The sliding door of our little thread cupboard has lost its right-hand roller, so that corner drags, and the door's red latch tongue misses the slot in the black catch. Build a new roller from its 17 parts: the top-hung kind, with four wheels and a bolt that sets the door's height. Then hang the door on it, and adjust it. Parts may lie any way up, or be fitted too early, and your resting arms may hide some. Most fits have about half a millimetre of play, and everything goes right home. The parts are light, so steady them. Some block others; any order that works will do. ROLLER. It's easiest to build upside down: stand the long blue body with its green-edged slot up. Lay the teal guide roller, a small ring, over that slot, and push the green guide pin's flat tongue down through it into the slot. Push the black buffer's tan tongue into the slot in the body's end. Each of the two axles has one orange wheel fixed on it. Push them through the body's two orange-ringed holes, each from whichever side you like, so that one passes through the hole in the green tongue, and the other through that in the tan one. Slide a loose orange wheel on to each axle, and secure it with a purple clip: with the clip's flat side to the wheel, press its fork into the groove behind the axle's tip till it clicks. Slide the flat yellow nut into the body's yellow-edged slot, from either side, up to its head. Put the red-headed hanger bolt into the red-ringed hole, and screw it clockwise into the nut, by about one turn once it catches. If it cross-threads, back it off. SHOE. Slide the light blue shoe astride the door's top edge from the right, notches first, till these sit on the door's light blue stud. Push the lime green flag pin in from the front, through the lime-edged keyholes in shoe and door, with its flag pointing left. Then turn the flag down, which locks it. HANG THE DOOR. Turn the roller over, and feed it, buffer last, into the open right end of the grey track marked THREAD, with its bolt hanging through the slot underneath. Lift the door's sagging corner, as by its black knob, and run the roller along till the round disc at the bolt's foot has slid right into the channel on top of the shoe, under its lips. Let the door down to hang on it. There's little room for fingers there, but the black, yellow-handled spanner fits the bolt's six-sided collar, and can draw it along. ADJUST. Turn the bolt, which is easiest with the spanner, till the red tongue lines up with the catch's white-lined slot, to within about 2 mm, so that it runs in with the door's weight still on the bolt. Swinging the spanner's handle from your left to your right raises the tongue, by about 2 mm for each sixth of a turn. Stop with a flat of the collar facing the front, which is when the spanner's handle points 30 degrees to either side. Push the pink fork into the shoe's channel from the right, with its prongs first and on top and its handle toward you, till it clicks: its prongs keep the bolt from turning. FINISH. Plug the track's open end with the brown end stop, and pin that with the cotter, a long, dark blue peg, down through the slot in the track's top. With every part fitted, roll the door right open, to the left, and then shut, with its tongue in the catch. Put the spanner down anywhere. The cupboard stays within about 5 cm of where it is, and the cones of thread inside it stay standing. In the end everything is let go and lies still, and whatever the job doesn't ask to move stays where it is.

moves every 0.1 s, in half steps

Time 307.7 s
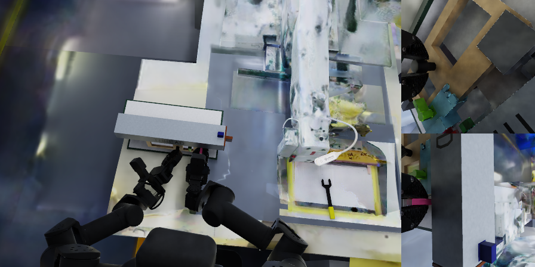C569 R503819357512553584599500487010e567777255 L479840361545535582570429492020e398775259

R502498501 L508498498
R506498500 L508498498
R504498499 L506498498
L503498497
hold
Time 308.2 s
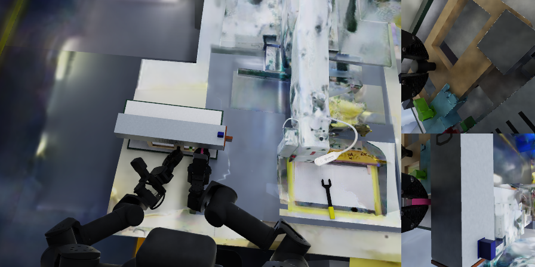C569 R504819357510553585599500488010e569776255 L480839361546535582570429492020e398775259

hold
R500500500
R501502502499500502491
R496502501
R492500502
R490502503
R487504504
